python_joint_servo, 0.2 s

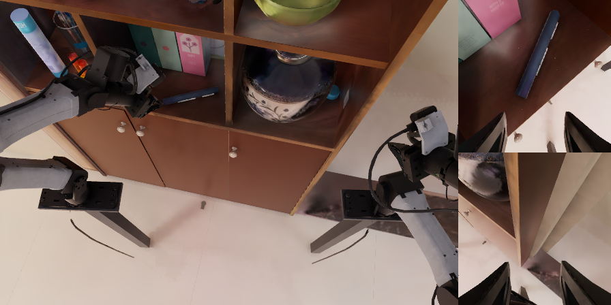R joints 16 13 56 -84 -5 -13, 78 -363 229, 70 29 -66, 47 -88 12, 45. L joints -30 68 37 -22 11 17, 251 218 101, 42 -47 -78, -77 -64 -4, 51. Camera -253 0 918, 39 1 -92, 3 -100 0
right.servo_j([0.286, 0.231, 0.974, -1.460, -0.081, -0.222])
right.gripper.move(0.045)
left.servo_j([-0.521, 1.183, 0.649, -0.378, 0.191, 0.304])
left.gripper.move(0.051)

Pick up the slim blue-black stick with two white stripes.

right.servo_j([0.302, 0.205, 0.983, -1.459, -0.063, -0.192])
left.servo_j([-0.534, 1.341, 0.733, -0.304, 0.290, 0.399])
left.gripper.move(0.050)
